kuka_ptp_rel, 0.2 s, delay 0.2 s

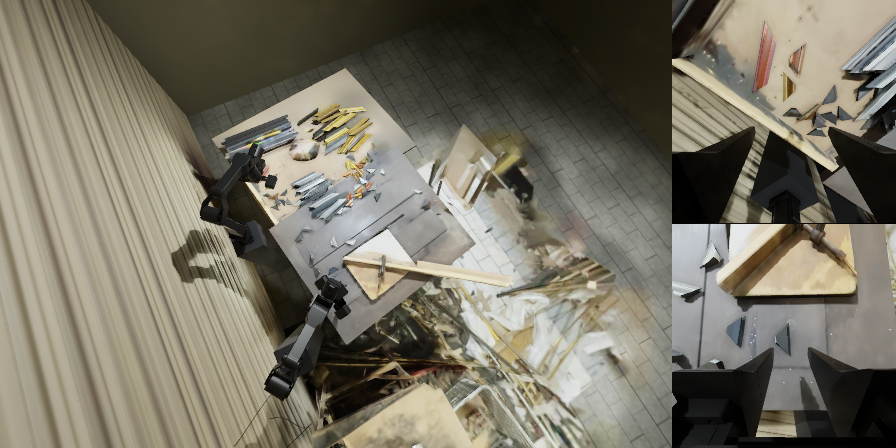R joints 36 89 58 -35 11 24, 302 -122 121, 43 8 -90, 18 -98 0, 40. L joints 47 89 64 -65 0 -1, 178 500 129, 1 2 -100, 75 -66 -1, 86. Camera 296 -107 1340, 10 22 -97, 91 -42 0

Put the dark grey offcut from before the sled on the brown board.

R: PTP_REL {A1 0.03, A2 0.17, A3 -0.12, A4 0.12, A5 0.06, A6 0.02}
R: GRIP(43.0)
